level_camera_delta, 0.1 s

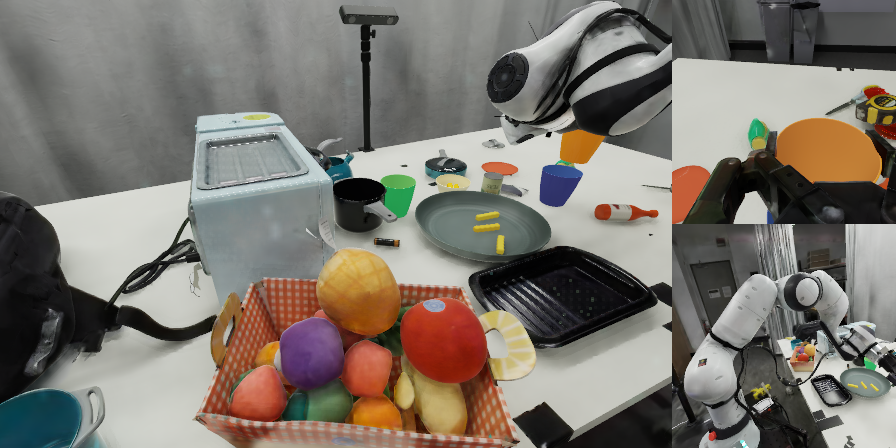R 520 204 688, 80 37 48, 52 -1 -86, 77. Camera 380, -2 52 85, 100 4 0

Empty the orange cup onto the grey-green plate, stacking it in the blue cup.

R491506509505498495460
